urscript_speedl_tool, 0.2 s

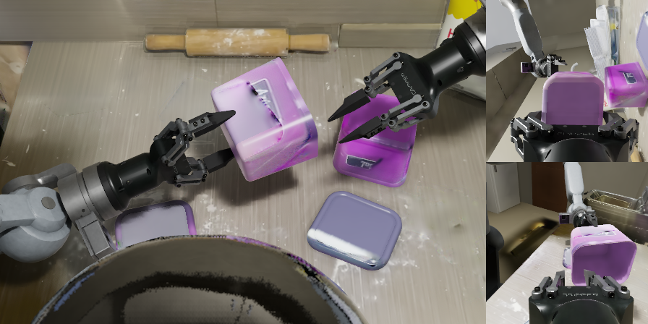R 111 631 497, -83 51 -23, -33 -13 93, 32. L -21 658 513, 92 -15 37, 9 98 17, 98. Camera 845, -2 82 58, 100 2 0

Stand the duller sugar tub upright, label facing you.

speedl(in_tool([0.001, 0.001, 0.000, 0.00, 0.00, 0.00]), a=5) # right
rq_move(174) # right
speedl(in_tool([0.000, 0.000, 0.000, 0.00, 0.00, 0.00]), a=5) # left
rq_move(54) # left
